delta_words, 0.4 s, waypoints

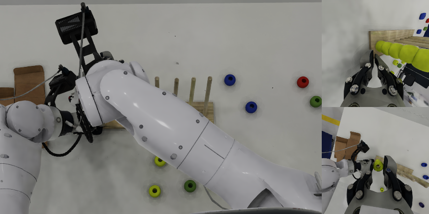R -125 813 384, -23 81 54, 92 0 38, 28. L -147 1034 344, 62 74 26, 77 -64 -1, 0. Camera 1052, 0 94 35, 100 0 0

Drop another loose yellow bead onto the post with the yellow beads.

R left 1 down 6 tipaway 0 close 11 L right 0
